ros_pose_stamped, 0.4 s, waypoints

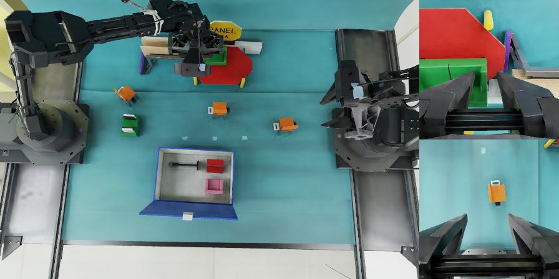R 13 -272 221, 0 48 -88, 100 -2 -1, 49. L 231 45 81, 5 2 -100, 1 100 2, 26. Camera -205 1 869, 22 0 -97, 2 -100 0
right_pose: {position: {x: 0.0125, y: -0.2718, z: 0.2207}, orientation: {x: -0.691, y: -0.679, z: -0.174, w: 0.175}}
right_gripper: {position: 0.0489}
left_pose: {position: {x: 0.2307, y: 0.0449, z: 0.0807}, orientation: {x: 0.005, y: 1.000, z: 0.009, w: 0.023}}
left_gripper: {position: 0.0265}

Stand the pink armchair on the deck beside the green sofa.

right_gripper: {position: 0.0492}
left_pose: {position: {x: 0.2078, y: 0.0535, z: 0.1510}, orientation: {x: -0.057, y: 0.998, z: -0.014, w: 0.023}}
left_gripper: {position: 0.0271}
